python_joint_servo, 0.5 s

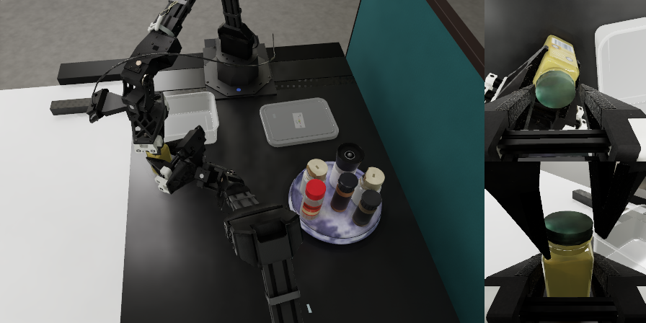R joints 8 47 -3 -60 -55 39, -240 130 63, -81 58 -9, 59 81 0, 40. L joints -34 13 6 0 73 64, -227 126 107, 1 2 -100, 15 99 2, 47. Camera -98 -466 815, 7 59 -81, 99 -12 0
right.servo_j([0.148, 0.824, -0.057, -1.050, -0.953, 0.689])
right.gripper.move(0.040)
left.servo_j([-0.591, 0.230, 0.098, -0.004, 1.267, 1.124])
left.gripper.move(0.047)

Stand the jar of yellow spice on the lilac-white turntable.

right.servo_j([0.146, 0.824, -0.050, -1.064, -0.947, 0.695])
right.gripper.move(0.000)
left.servo_j([-0.600, 0.209, 0.030, -0.010, 1.340, 1.125])
left.gripper.move(0.059)
